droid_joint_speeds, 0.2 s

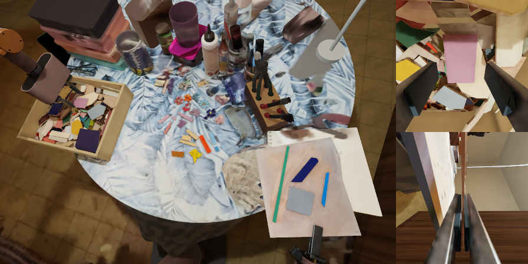R joints 67 -52 -128 -108 -91 61 27, 283 -450 88, 97 -23 -1, 1 0 100, 2. L joints -146 -83 122 -41 -36 93 -97, 651 383 87, -6 -10 -99, 99 -15 -5, 53. Camera 330 -190 734, 31 13 -94, 9 -99 -11

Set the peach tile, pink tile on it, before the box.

[0.15, 0.20, 0.17, 0.24, 0.18, -0.08, 0.30, 1.00, 0.02, 0.00, 0.00, -0.01, 0.01, 0.01, -0.02, 0.31]
